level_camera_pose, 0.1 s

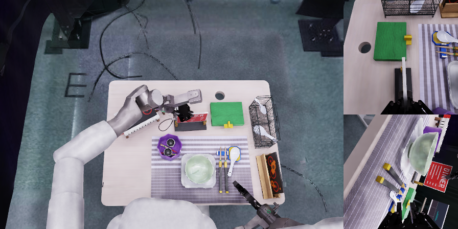R 280 1213 138, -53 44 73, -40 -88 24, 15. L 92 1129 420, 64 77 5, 8 0 -100, 6. Camera 1281, 1 94 35, 100 -1 0
R570803284447544573460412524015 L523782355564577505508500400006

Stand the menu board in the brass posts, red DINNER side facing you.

R570803284447544573460412524016 L523783355564577505508500400000
